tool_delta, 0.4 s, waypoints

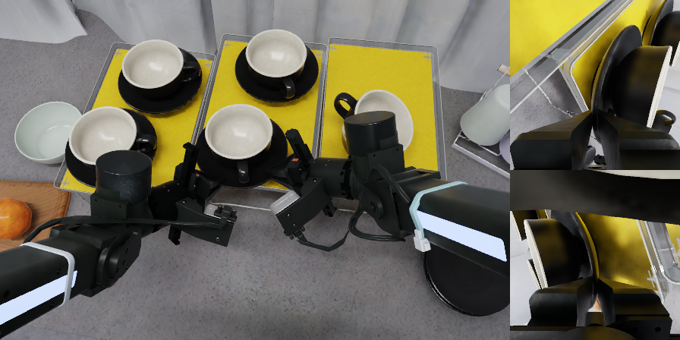R 17 588 278, -77 54 33, 41 82 -40, 5. L -69 588 264, 61 55 57, 27 -82 50, 6. Camera 752, -2 90 43, 100 2 0

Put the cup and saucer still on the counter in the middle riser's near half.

R506493498502503495495 L504512499496501504494
